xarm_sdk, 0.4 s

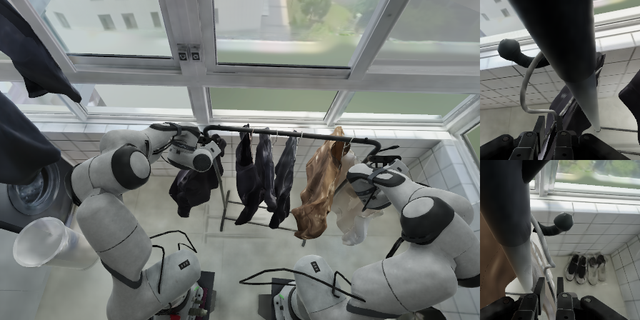R 588 -586 1150, 61 -15 -78, -2 -98 18, 17. L 630 249 1091, 57 18 -80, 4 -98 -19, 17. Camera -2 21 2218, 48 2 -88, 9 -100 2
right.set_servo_cartesian([587.7, -586.1, 1149.9, 167.1, -36.8, 6.9])
right.set_gripper_position(164)
left.set_servo_cartesian([629.8, 249.2, 1091.0, -166.5, -34.4, -5.4])
left.set_gripper_position(159)

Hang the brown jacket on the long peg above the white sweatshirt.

right.set_servo_cartesian([542.4, -589.9, 1234.9, 168.9, -37.2, 5.5])
right.set_gripper_position(282)
left.set_servo_cartesian([566.1, 242.7, 1168.1, -166.5, -34.2, -5.6])
left.set_gripper_position(507)
